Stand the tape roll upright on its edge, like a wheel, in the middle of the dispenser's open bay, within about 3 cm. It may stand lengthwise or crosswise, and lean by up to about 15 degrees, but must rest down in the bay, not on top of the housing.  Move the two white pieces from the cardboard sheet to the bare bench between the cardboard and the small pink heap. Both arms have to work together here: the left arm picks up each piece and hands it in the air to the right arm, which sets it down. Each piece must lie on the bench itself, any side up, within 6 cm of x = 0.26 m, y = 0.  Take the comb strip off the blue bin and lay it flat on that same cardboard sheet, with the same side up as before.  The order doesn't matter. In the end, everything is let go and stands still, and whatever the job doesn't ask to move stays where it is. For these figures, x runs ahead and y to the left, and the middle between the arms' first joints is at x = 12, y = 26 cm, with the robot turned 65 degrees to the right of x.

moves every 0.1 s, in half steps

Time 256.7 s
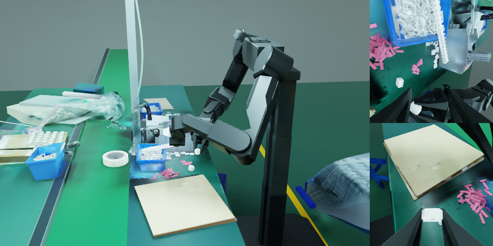C520 R515699682477552418404501528026e545664796 L491683680493568573498427568050e552649594

R506556541531502491490 L449490549472488501500e419500562
R505542533523500494490 L458482552484494502500e434500555
R503540530521502496490 L469486563486494503500
R500548536527502495490 L472508553472486499500
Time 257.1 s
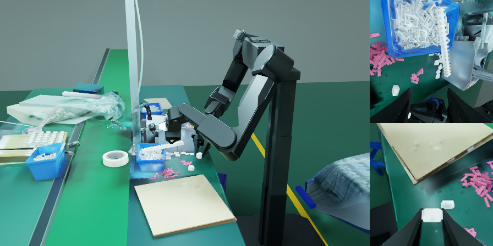C520 R518707687480567428404501528026e545664796 L484684688487581557488442581050e539650606

R501542530523502494490 L472500553478492502500
R496536524516502498490 L480496572483496504500
R494532519512502499490 L486514559478488502500
R494536519512502499490 L491520565476490499500
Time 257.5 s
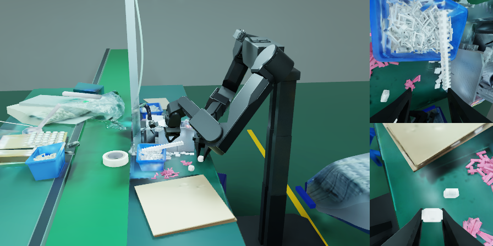C520 R519712690482574435404501528026e545664796 L483687700485589543480455587050e529650619

R492526517510502499490 L491500551488498503500
R491524513506502501490 L488498539490496503500
R491522509 L486508521486490503500
R491524509 L488508537486494503500
